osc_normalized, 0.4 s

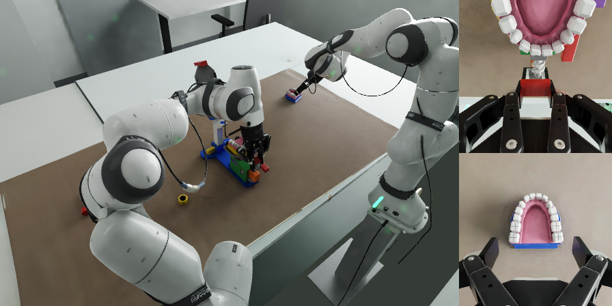R 640 -538 56, 48 13 -87, 25 -97 0, 87. L 318 36 139, -27 -2 -96, 1 -100 1, 37. Camera -175 522 868, 57 -42 -70, -59 -81 0

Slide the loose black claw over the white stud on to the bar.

[0.000, 0.000, 0.000, 0.000, 0.000, 0.000, -1.00, 0.007, -0.001, 0.002, 0.000, 0.000, 0.000, 1.00]
